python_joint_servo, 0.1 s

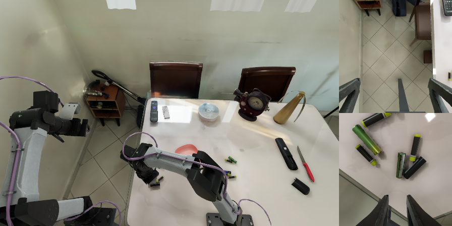R joints 66 121 97 -66 -2 107, 161 64 78, -2 2 -100, -65 -76 -1, 22. L joints 13 74 90 -78 5 12, 277 356 305, 48 1 -88, -1 -100 -2, 90. Camera -109 -49 885, 64 2 -76, 4 -100 0
right.servo_j([1.153, 2.107, 1.698, -1.146, -0.029, 1.868])
right.gripper.move(0.022)
left.servo_j([0.219, 1.290, 1.576, -1.360, 0.094, 0.212])
left.gripper.move(0.090)

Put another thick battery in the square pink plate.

right.servo_j([1.161, 2.117, 1.667, -1.118, -0.009, 1.930])
right.gripper.move(0.023)
